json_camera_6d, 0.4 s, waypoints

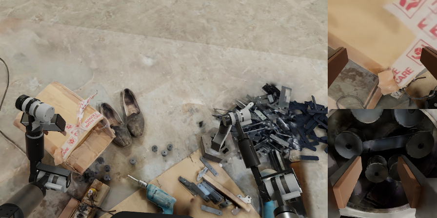R 299 195 1456, 7 50 86, 52 -76 39, 36. L -478 106 1186, 1 43 90, 100 4 -3, 74. Camera 1445, 1 -45 -89
{"right": {"position": [0.299, 0.195, 1.456], "rotation": [-0.851, -0.420, 0.314, 0.520, -0.759, 0.392], "gripper": 0.036}, "left": {"position": [-0.478, 0.106, 1.186], "rotation": [0.047, -0.900, 0.433, 0.999, 0.039, -0.029], "gripper": 0.074}}

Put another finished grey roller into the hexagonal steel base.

{"right": {"position": [0.280, 0.160, 1.404], "rotation": [-0.848, -0.435, 0.303, 0.527, -0.757, 0.387], "gripper": 0.036}, "left": {"position": [-0.478, 0.106, 1.186], "rotation": [0.047, -0.900, 0.433, 0.999, 0.039, -0.029], "gripper": 0.074}}
